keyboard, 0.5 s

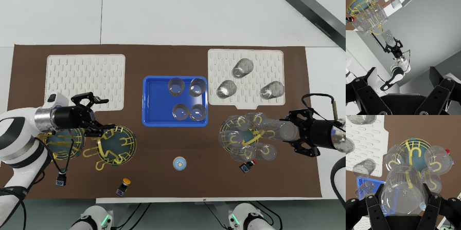R 393 566 14, -18 98 10, 16 13 -98, 69. L -190 537 65, 100 -3 8, -8 -53 84, 88. Camera 856, 2 99 12, 100 -2 0

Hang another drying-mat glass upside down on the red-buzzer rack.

R> d19 f4 s5 k2 e3 l4 x40 L> w1 x1
